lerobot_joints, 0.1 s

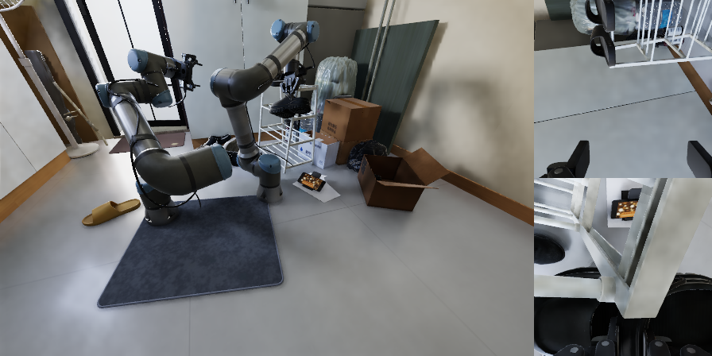R joints 31 -105 77 -39 -105 9, 171 -444 493, -43 16 -89, -84 -45 32, 22. L joints -68 -32 -121 -56 28 124, 274 -8 599, 69 -68 -25, -8 27 -96, 88. Camera -847 3 700, 80 -25 -54, -30 -95 0
{"right_j1.pos": 30.9, "right_j2.pos": -104.7, "right_j3.pos": 76.6, "right_j4.pos": -38.6, "right_j5.pos": -105.1, "right_j6.pos": 9.3, "right_grip.pos": 25, "left_j1.pos": -67.9, "left_j2.pos": -32.2, "left_j3.pos": -121.1, "left_j4.pos": -55.9, "left_j5.pos": 28.1, "left_j6.pos": 123.9, "left_grip.pos": 100}

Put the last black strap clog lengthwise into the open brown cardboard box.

{"right_j1.pos": 21.2, "right_j2.pos": -104.9, "right_j3.pos": 78.2, "right_j4.pos": -35.3, "right_j5.pos": -112.6, "right_j6.pos": 14.0, "right_grip.pos": 0, "left_j1.pos": -67.9, "left_j2.pos": -32.2, "left_j3.pos": -121.1, "left_j4.pos": -55.9, "left_j5.pos": 28.1, "left_j6.pos": 123.9, "left_grip.pos": 99}
